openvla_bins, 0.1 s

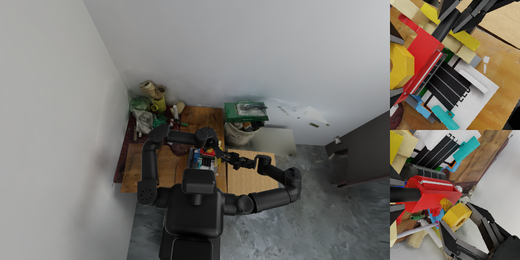R 201 186 1275, -85 -24 46, 15 -96 -23, 23. L 102 137 1237, -3 46 89, -90 38 -23, 52. Camera 1424, 2 -47 -88

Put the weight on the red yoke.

128 128 128 128 128 128 52 128 129 130 128 128 128 83
